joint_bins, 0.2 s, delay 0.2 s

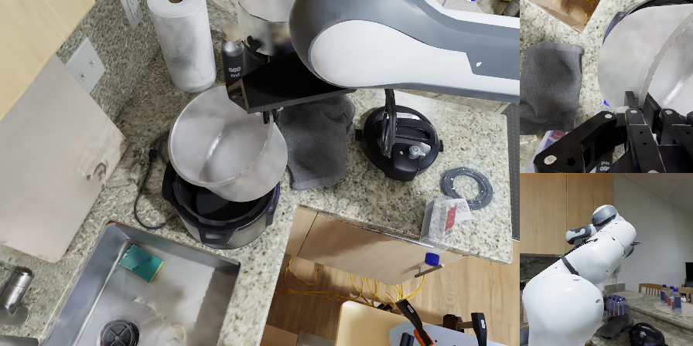R joints 1 52 89 -86 -51 90 58, 558 -334 563, 0 0 -100, 87 50 0, 9. Camera 485 -5 1014, 11 -44 -89, -96 -27 1

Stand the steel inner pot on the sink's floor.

128 125 131 120 130 132 139 0
